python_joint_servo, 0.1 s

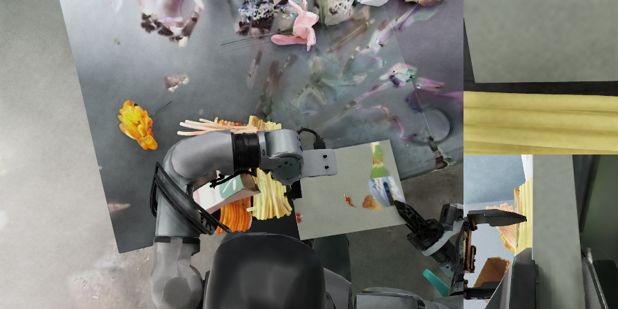R joints -2 -45 9 50 73 44 92, 143 -238 22, 70 70 -9, -11 -1 -99, 13. L joints -97 19 -85 7 -102 78 14, 196 -14 43, -8 -7 -99, -98 -17 9, 82. Camera 154 4 849, 10 13 -99, 5 -99 -12
right.servo_j([-0.033, -0.778, 0.162, 0.874, 1.275, 0.766, 1.598])
right.gripper.move(0.013)
left.servo_j([-1.699, 0.340, -1.478, 0.127, -1.785, 1.356, 0.243])
left.gripper.move(0.082)

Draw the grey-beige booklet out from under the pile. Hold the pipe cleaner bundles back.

right.servo_j([-0.034, -0.793, 0.148, 0.880, 1.290, 0.769, 1.587])
right.gripper.move(0.000)
left.servo_j([-1.699, 0.340, -1.477, 0.127, -1.783, 1.350, 0.243])
